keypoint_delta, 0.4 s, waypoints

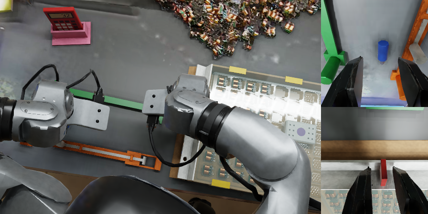R 65 684 136, 10 99 -3, 18 2 98, 25. L -200 678 135, -18 98 3, -13 0 -99, 39. Camera 724, 0 97 23, 100 0 0

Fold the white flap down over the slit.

R504509500502501507501500498 L496502498495499493495501502
